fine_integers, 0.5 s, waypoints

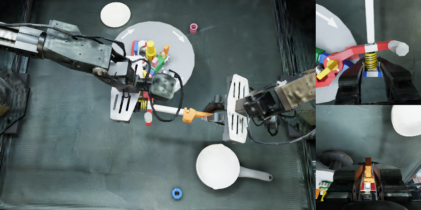R -66 -136 126, 7 49 -87, -99 14 -1, 10. L -38 32 127, -4 -25 -97, -99 16 0, 22. Camera -263 -23 776, 33 1 -95, 2 -100 0
-6555,-13595,12586,-17787,20372,4706,971,-3815,3181,12712,19056,-22353,2435,2241

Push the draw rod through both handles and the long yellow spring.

-6406,-12571,12617,-17757,20405,4765,0,-3925,3206,12934,19025,-22337,2454,0
